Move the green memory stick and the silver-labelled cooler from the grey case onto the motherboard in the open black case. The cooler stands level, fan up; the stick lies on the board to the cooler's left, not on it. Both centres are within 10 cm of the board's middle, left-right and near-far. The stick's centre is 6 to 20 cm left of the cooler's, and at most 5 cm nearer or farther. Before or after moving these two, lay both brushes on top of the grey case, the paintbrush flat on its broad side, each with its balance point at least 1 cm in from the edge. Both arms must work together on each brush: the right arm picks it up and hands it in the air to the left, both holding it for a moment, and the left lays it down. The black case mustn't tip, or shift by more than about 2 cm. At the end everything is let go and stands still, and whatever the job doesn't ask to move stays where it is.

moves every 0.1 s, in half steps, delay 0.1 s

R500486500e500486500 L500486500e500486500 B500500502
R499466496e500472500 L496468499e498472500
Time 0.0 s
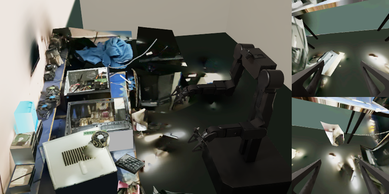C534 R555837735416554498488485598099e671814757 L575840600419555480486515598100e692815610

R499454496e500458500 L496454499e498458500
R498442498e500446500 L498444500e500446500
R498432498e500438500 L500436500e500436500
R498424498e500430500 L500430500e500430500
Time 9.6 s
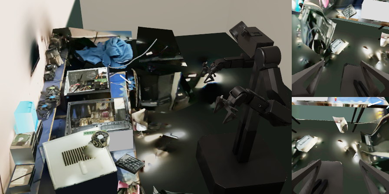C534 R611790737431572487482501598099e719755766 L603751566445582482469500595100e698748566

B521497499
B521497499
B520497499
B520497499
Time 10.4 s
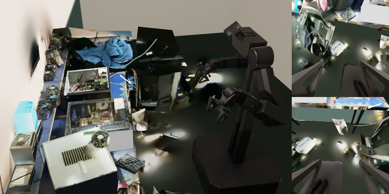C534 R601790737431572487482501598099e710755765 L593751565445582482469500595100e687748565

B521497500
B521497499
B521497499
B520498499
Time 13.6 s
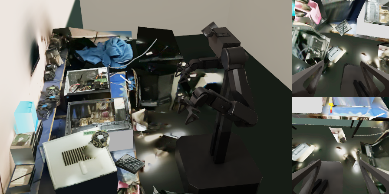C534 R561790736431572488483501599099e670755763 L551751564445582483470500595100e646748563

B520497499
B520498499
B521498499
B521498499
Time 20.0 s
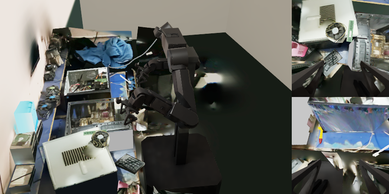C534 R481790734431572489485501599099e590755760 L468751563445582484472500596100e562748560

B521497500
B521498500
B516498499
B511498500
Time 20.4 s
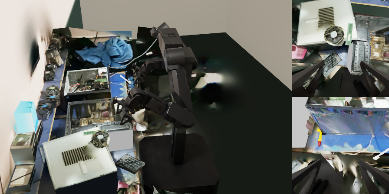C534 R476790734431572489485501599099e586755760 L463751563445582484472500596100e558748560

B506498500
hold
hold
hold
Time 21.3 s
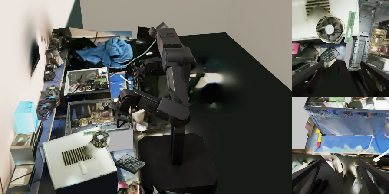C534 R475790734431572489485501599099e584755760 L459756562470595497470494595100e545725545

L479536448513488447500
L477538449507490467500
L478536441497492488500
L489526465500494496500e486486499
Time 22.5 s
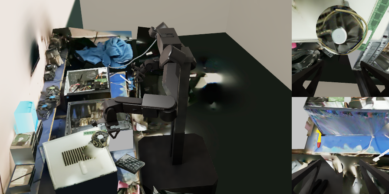C534 R475790735431572490486501599099e584755760 L453766553500600505464495593100e528707539

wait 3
L489512491
L477526484
L470534481
L469540493500500498500e459500508
L472532495e461490506
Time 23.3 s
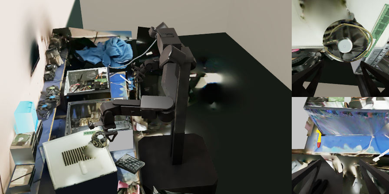C534 R475790735431572490486501599099e584755760 L449769548498600503464496593100e526708540

L480518494
L481516492
L476520500
L486516503e475494506
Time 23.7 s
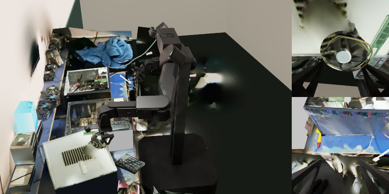C534 R475790735431572490486501599099e584755760 L444772546498600503464497593100e521707541

L496510504e486488503
L502506504
L504504502
L502504502
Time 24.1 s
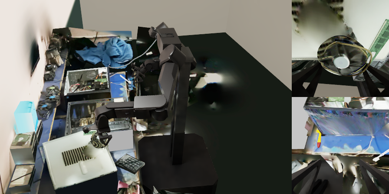C534 R475790735431572490486501599099e584755760 L442773547498600503464496593100e518707541

L502502504
hold
hold
hold
L500500502502500498480
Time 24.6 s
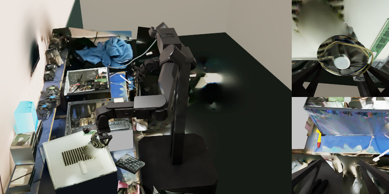C534 R475790735431572490486501599099e584755760 L442774547499600503464497593100e518707541

L500500502502500498480
L500500500500500500483
L500498500500500500483
L500498502500500500483
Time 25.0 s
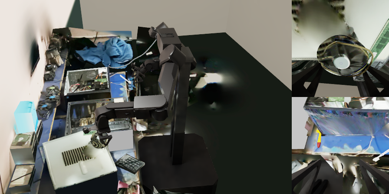C534 R475790735431572490486501599099e584755760 L442774547499600503464497593097e518706541

L500468502
L500438502
L489426531500504504490
L481430567497508506490e484464498
L477464614497514506490e461482508
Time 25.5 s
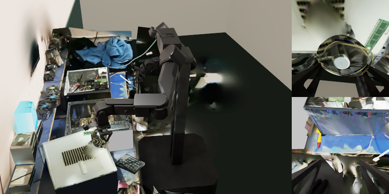C534 R475790735431572490486501599099e584755760 L443766549502600504461497592097e517704541

L478488641500518504490
L477504654500520502490
L474504662502520502490
L472496656502518504490
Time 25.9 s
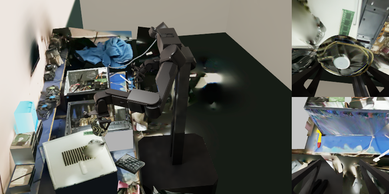C534 R474790734431572489485501599099e583755760 L440765572502600502466499594097e508705545

L475494646500518504490e411500547
L477496646500518504490e404492557
L477494646498518504490
L477498648500518504490
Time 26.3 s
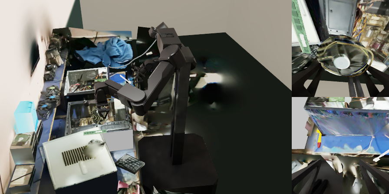C534 R474790734431572489485501599099e583755760 L435766599502600501473500596097e490707555

L481500649502518502490
L480510641500516502490
L478520635500514502490e418502598
L484554599500508502490e446518581
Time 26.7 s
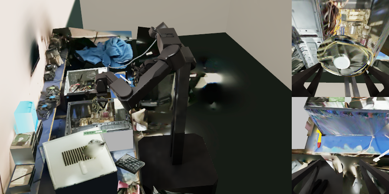C534 R474790734431572489485501599099e584755760 L432769628501600502483498599097e474712571

L486572557
L500596522
L513616509501496494490
L509606507
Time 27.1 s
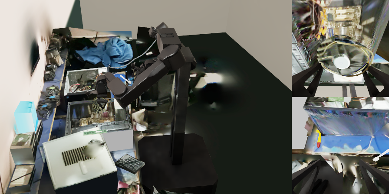C534 R475790735431572490486501599099e584755760 L430784640500600500487500599097e467719583

L501588512e512552525
L501572514e510542525
L501562510
L501538508
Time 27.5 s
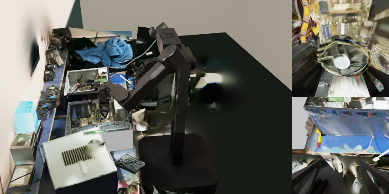C534 R475790735431572490486501599099e584755760 L430801641500600501486499599097e471729586

L507516507
L500498504
L495494506
L495494506
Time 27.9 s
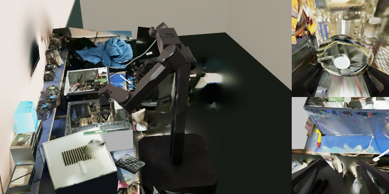C534 R475790735431572490486501599099e584755760 L432806641502600500486500599097e472732588

L495494506
L497496506
L500498504
L500498504
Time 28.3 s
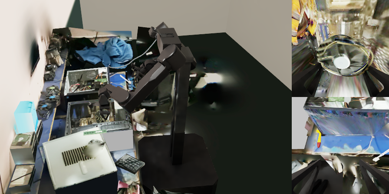C534 R475790735431572490486501599099e584755760 L431805641501600501485500599097e472732588

L500498504
hold
hold
hold
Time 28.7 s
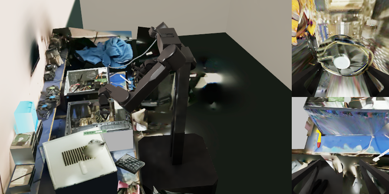C534 R475790735431572490486501599099e584755760 L431805642501600501485499599097e471733589

hold
L499518506
L499540512498500502490
L501556514
L509562513
L502548504
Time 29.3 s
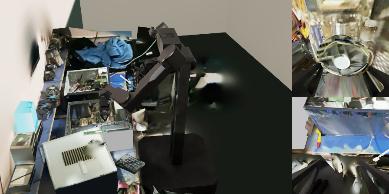C534 R475790735431572490486501599099e584755760 L430812645499600501487499599097e472736592

L498534498
L498524496
L502522496
L504514496498498498514
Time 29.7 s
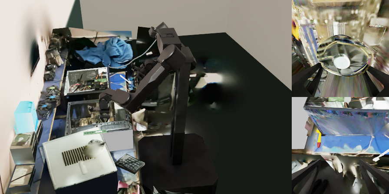C534 R475790735431572490486501599099e584755760 L429818646499600500486500599097e473739596

L504508498
hold
hold
L502502496
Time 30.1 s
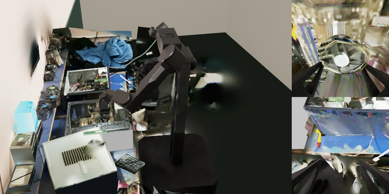C534 R475790735431572490486501599099e584755760 L430819646499600500486500599099e473740596

L502502496
L502502496
L502502496
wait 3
L502478500
L502456500
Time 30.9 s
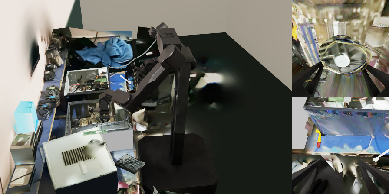C534 R475790735431572490486501599099e584755760 L430819645500600499485501599099e473739596

L498432502
L490412501501504506500
L487380491501504506500
L495358489502506504500
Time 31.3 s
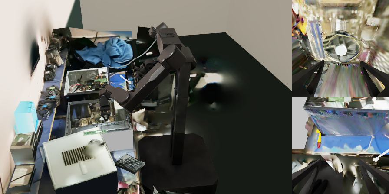C534 R475790735431572490486501599099e584755760 L431808646502600500482501598099e470734593

L491344489501508506500
L495344487501506506500
L501378446501506506494
L503408404501506506494
